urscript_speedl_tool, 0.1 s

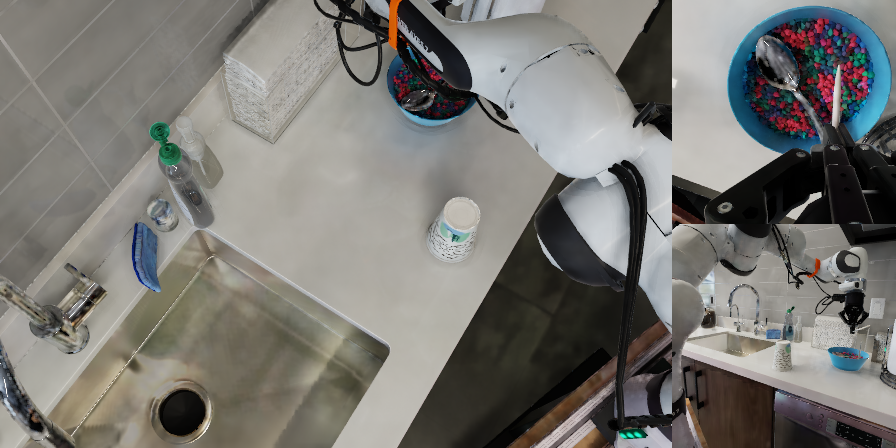R 172 899 722, 17 98 -2, 8 1 100, 4. Camera 1062, 0 92 39, 100 0 0

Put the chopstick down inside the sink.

speedl(in_tool([0.055, -0.132, 0.005, -0.04, 0.03, -0.26]), a=5)
rq_move(254)
